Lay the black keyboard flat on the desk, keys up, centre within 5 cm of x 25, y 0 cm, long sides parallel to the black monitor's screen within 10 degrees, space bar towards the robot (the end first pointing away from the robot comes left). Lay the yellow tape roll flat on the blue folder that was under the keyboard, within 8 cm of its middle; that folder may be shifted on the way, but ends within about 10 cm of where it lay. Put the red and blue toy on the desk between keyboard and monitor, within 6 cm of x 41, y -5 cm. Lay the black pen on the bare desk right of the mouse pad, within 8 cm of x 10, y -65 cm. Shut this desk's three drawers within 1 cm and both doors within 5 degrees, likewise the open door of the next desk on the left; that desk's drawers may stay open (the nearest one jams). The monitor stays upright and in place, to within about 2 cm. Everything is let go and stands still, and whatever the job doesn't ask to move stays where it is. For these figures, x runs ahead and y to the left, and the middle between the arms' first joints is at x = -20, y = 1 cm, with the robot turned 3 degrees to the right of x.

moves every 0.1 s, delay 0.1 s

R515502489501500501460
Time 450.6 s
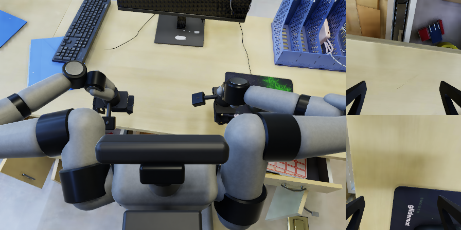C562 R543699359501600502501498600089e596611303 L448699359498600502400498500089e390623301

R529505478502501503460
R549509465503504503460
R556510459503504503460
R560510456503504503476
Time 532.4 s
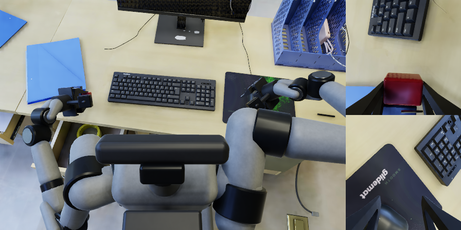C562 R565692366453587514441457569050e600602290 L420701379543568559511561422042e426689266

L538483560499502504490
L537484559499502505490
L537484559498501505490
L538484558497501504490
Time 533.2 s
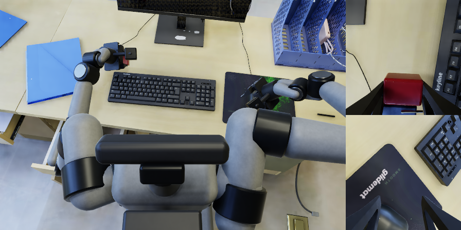C562 R565692366453587514441457569050e600602290 L453697422538580547504550413042e423678309

L555484546492497503490
L563487536489495501490
L567491526486493501490
L572496507482492500490e547461540
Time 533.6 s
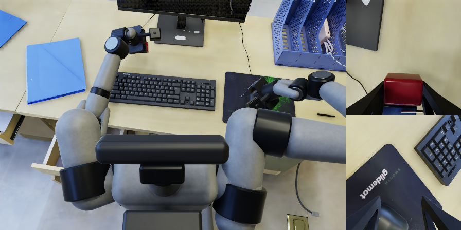C562 R565692366453587514441457569050e600602290 L473697437532588536510534407042e436667330

L572498493480490499490e548461532
L560499489483490499490
L551501490485491499490
L535507493491495500490
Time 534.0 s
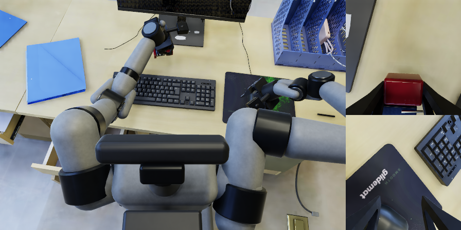C562 R565692366453587514441457569050e600602290 L497700434529594515524508403042e454655342

L524510496495498500490
L508513502e511488504
L502518502e506492503
L501516503
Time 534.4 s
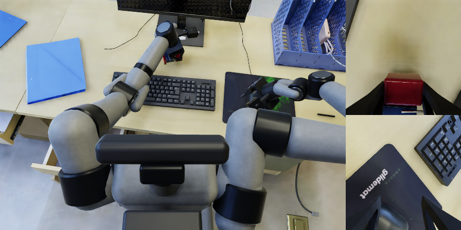C562 R565692366453587514441457569050e600602290 L505706432529595508529499404042e463650344

L501516503
L504507502501500500522
L503500501501500500522
L502497502501500500521
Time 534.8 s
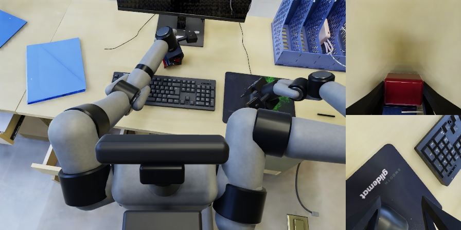C562 R565692366453587514441457569050e600602290 L505712432529595508529499404051e464649344

L500497502
L500498502
L500498502
L500497502
L500498502
L500498502
L500497502
L500498502
L500498502
L500497502
L500497502
L500497502
L500498502
L500498502
L500497502
L500498502
L500498502
L498480501
L496462500502501501500
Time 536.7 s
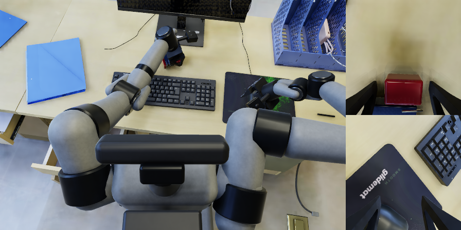C562 R565692366453587514441457569050e600602290 L505711432530595508529499404063e463649344

L471465493505504501500
L447478485506506501500
L425499477505505502500
L421512472503505503500e420513470
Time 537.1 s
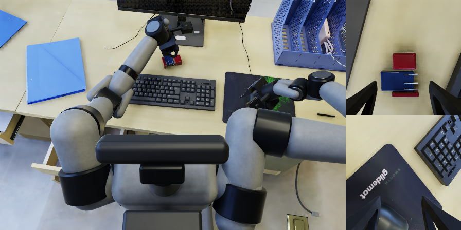C562 R565692366453587514441457569050e600602290 L495696429532594514522507403063e447654340

L428507471504507503500e425502468
L430496476507507503500
L430493478508507502479
L430500475506507502479
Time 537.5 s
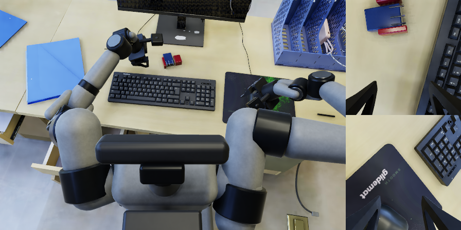C562 R565692366453587514441457569050e600602290 L469696418532593517512514402059e419657327

L433504472504507502488e449486457
L435501473505507502500e453479457
L432497474506507503500
L432497474506507503500
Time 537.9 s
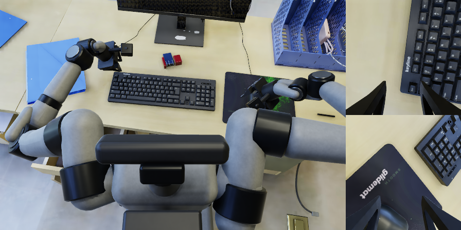C562 R565692366453587514441457569050e600602290 L443694409534591522502523403041e401654310

L437502471505508502500
L438503471504508501500
L438503471504507501500
L436504471504507502500
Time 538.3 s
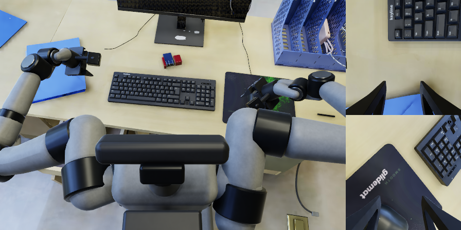C562 R565692366453587514441457569050e600602290 L418690400536589528491533406041e391647295

L442510465504508503500
L445515459504508503500
L459526450505509506500
L470533444506508508500
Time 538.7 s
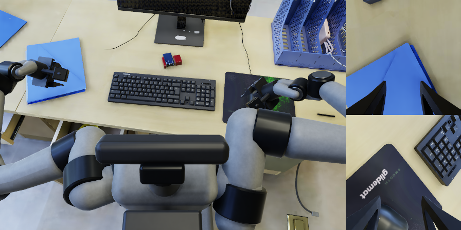C562 R565692366453587514441457569050e600602290 L394690387534588532478541412041e391651282

L486542439506508510500
L495545438506507511500
L501543440507507511500
L499541441507506511500
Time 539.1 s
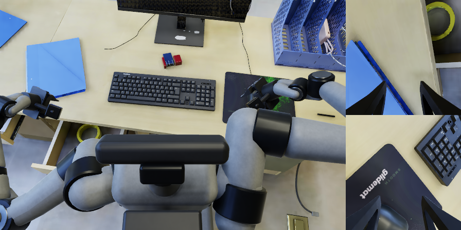C562 R565692366453587514441457569050e600602290 L388704365524589538461545420041e400665265

L501542443507506511500
L502544445507506511500e558541474
L511552466502502508500e558544494
L518558490499496505500
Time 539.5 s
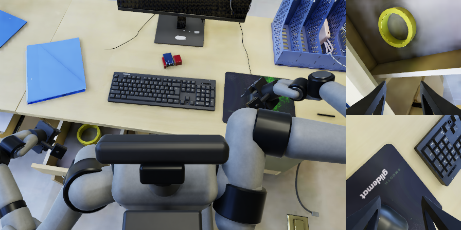C562 R565692366453587514441457569050e600602290 L387722342512590543447542427041e416677251

L523549513497496503500
L519544517496495502500
L514533516497496501500
L511523513498497501500e516512515
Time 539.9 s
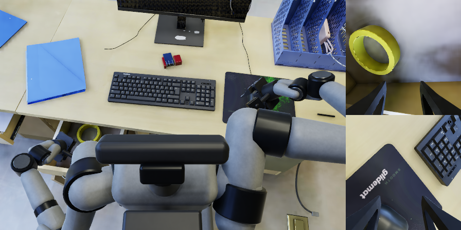C562 R565692366453587514441457569050e600602290 L395744342506593537449535421041e430687254

L503511508e511508511
L503503506
L501499504
L500499503
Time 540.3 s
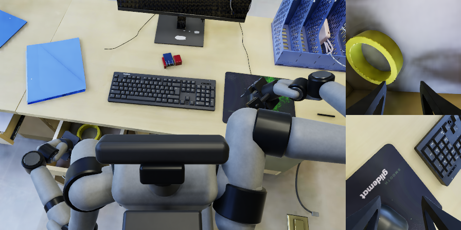C562 R565692366453587514441457569050e600602290 L397748345504593536451534420041e434690257

L500499503
L500499503
L500499503
L500499503
L500500502
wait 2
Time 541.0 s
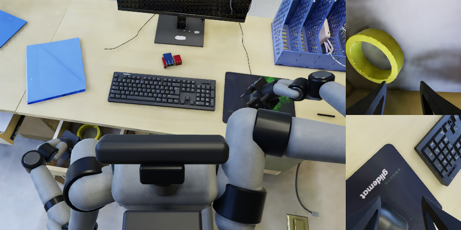C562 R565692366453587514441457569050e600602290 L396747345504593536451533420041e434690258

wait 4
L503509509495500503500
L506517518490499507500
L505518522492499506500
L499516517496499505500
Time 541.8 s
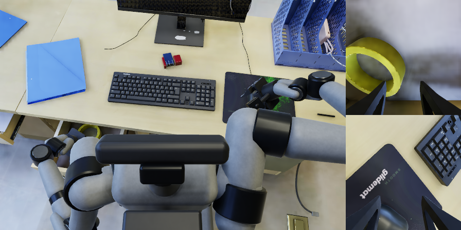C562 R565692366453587514441457569050e600602290 L399753349500596528448524418041e433691261

L496519509498499503500
L499519506
L496509504500499500460
L496501502500499500460
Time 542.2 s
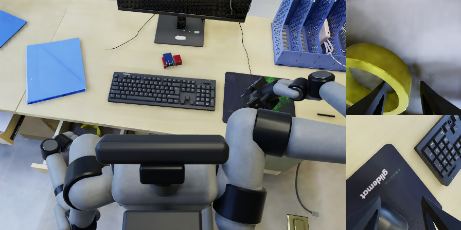C562 R565692366453587514441457569050e600602290 L399760352497597525449519416034e433692266

L497498502500500501473
L497499500500500501485
L498499500500500500485
L498499500500500500485
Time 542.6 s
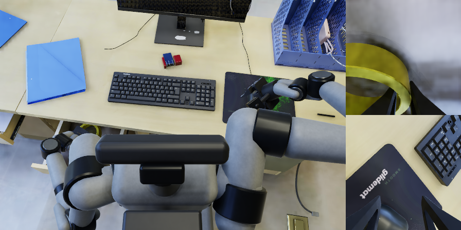C562 R565692366453587514441457569050e600602290 L399760353497597525449520416015e432692266

L498491498
L498483497
L497486497
L499495497
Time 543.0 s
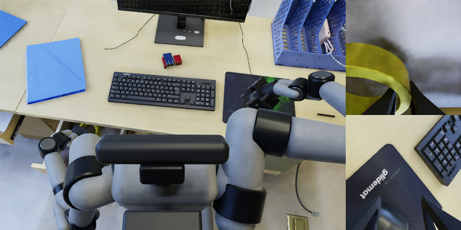C562 R565692366453587514441457569050e600602290 L398757353496597525448520417015e432692266

L501501495
L500501496
L500500497
L500500498
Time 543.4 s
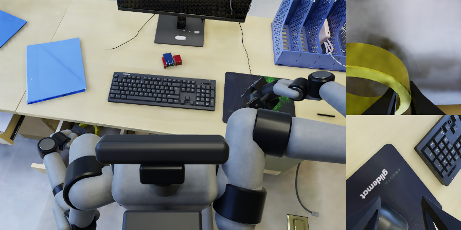C562 R565692366453587514441457569050e600602290 L398756353496597525448519417015e433692265

L499500498
L500500498
L500499498
L500499498
L500500498
L500500498
L500500498
L500500498
L494490485501499500490
L487480472
L477471458502497502490
L475466454504497502490
L471454462510496504490
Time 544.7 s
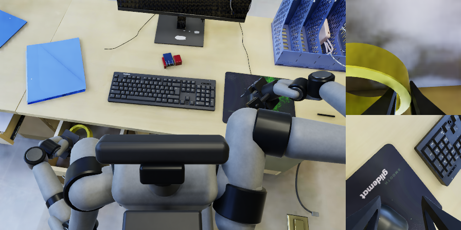C562 R565692366453587514441457569050e600602290 L392747342495596529451522416015e434690258

L472447473514496504490
L477439496520496505490e517501495
L479437511524496507490e519507508
L484442533520497507490
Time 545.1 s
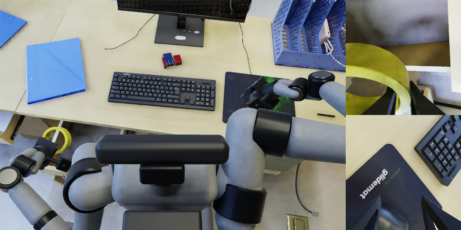C562 R565692366453587514441457569050e600602290 L380725333486587548454537419015e437688250

L483446546512497507490
L487458562501499505490
L491468571492502504490
L493475575487503503490
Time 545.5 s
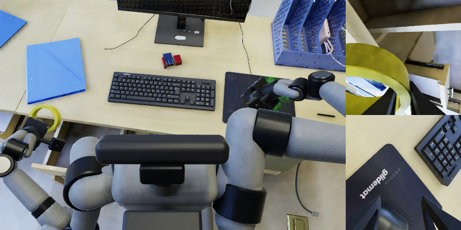C562 R565692366453587514441457569050e600602290 L375709351478581554454541421015e432689261

L489476573486501504490
L490476573486501504490
L489475572485501504490
L488474568486501505490e450439560
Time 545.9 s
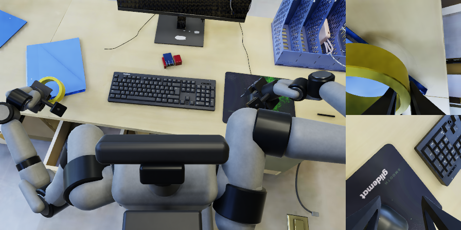C562 R565692366453587514441457569050e600602290 L374704379479591536451522415015e412679283

L487472565488501505490e458428560
L485478548491500505490
L486484538495499504490
L492499523
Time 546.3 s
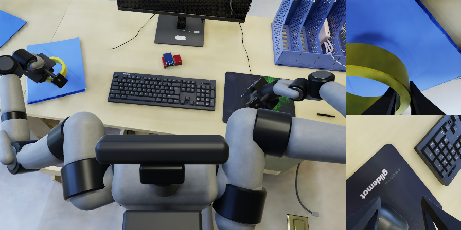C562 R565692366453587514441457569050e600602290 L370700400475595518450504414015e400659305

L499512512e499487511
L501519504e498494502
L496520499
L493508499500498501525
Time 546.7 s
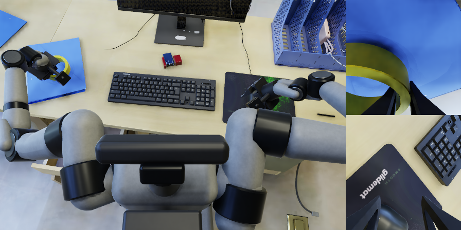C562 R565692366453587514441457569050e600602290 L371706404475595518449503414015e400654310

L497502501500499501525
L500500501500500500522
L499498502500500500505
L499498502
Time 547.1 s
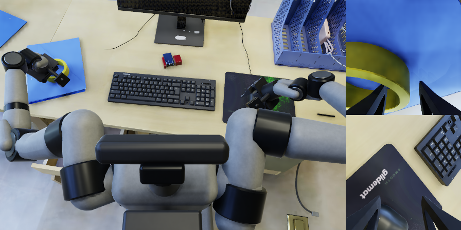C562 R565692366453587514441457569050e600602290 L369707404474595517450502413039e400654310

L500498502
L501499502
hold
hold
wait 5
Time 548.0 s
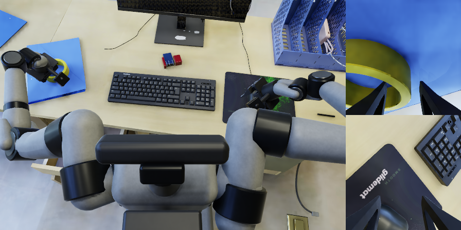C562 R565692366453587514441457569050e600602290 L369707404474595517450502413040e400653310

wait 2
L504484497
L508468493
L502469477
L491482459500498500500e476491455
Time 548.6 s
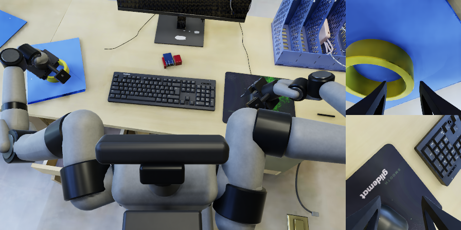C562 R565692366453587514441457569050e600602290 L373699403475595519449504414040e398653307

L484512439496497499500e477495442
L480530431495498499500
L480535429496499498500
L485536430496500497500
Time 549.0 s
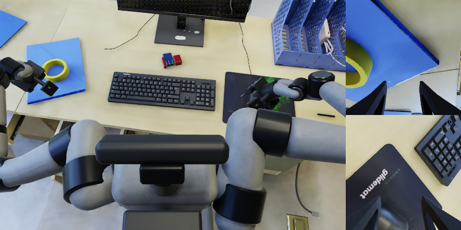C562 R565692366453587514441457569050e600602290 L365698383475595519453505412040e393654288

L486534431497499496460e511521450
L486532433497499496460e513516453
L487531433498499497474
L488531434499498496495
